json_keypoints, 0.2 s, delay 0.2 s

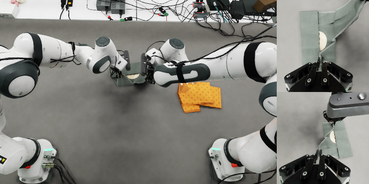R 410 -80 123, 0 28 -96, 100 0 0, 11. L 488 92 40, 3 -17 -98, -99 -14 0, 11. Camera -49 4 1023, 39 -3 -92, -1 -100 3
{"right": {"points": [410.7, -113.2, 238.5, 394.9, -79.8, 123.3, 425.8, -79.8, 123.2]}, "left": {"points": [485.1, 112.3, 158.5, 472.8, 89.4, 40.3, 503.9, 93.8, 40.4]}}

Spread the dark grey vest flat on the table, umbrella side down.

{"right": {"points": [403.0, -113.8, 252.0, 392.6, -80.6, 136.7, 412.7, -80.5, 136.6]}, "left": {"points": [463.5, 113.2, 213.9, 455.4, 91.6, 95.7, 475.3, 93.7, 95.6]}}
